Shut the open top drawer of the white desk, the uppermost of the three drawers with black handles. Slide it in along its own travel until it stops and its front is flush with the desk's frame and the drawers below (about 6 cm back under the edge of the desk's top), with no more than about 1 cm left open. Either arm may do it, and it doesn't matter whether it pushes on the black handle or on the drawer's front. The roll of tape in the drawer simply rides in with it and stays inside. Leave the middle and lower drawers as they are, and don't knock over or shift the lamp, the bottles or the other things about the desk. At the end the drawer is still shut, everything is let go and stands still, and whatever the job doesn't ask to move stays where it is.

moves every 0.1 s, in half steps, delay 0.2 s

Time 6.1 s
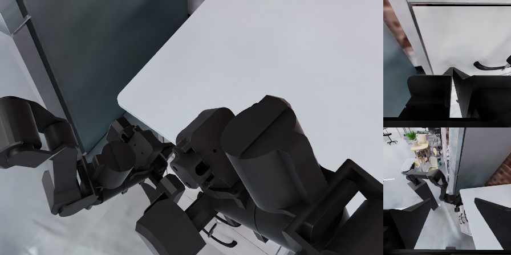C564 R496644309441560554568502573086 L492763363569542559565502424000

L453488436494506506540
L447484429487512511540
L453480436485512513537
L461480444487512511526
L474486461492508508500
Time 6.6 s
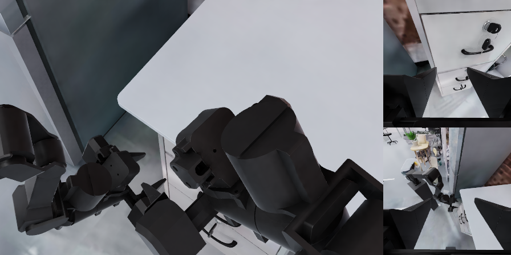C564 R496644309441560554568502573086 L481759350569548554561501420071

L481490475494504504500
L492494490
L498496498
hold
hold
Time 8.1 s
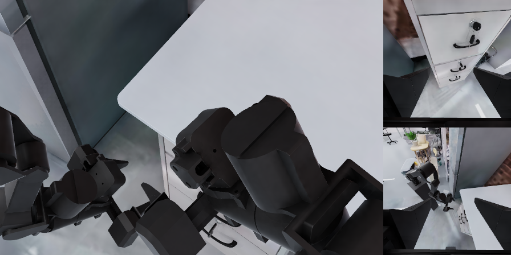C564 R496644309441560554568502573086 L476756342570554547557499418086

hold
hold
hold
hold
hold
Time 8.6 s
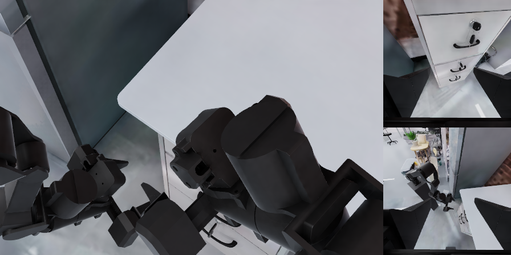C564 R496644309441560554568502573086 L476756342570554547557499418086

done
